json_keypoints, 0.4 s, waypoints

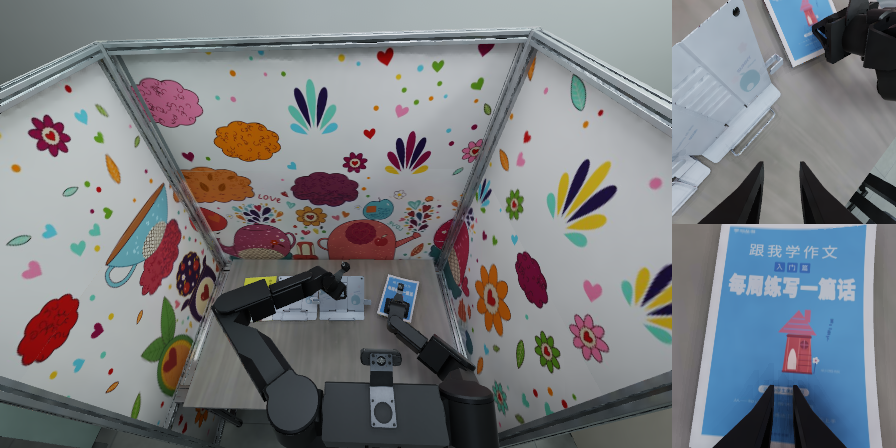R 486 -147 46, 52 -15 -84, -27 -96 1, 14. L 437 99 237, 6 -44 -89, -69 -67 28, 26. Camera -127 73 1254, 68 4 -73, 3 -100 -3
{"right": {"points": [423.7, -128.1, 146.8, 491.0, -130.3, 46.0, 481.7, -163.1, 46.3]}, "left": {"points": [428.9, 151.8, 344.3, 420.7, 83.3, 243.5, 452.5, 114.3, 230.4]}}

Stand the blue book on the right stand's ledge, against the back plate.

{"right": {"points": [428.1, -124.2, 130.2, 493.5, -125.5, 28.2, 484.1, -158.2, 28.2]}, "left": {"points": [429.1, 152.0, 344.3, 421.0, 83.6, 243.4, 452.6, 114.5, 230.5]}}
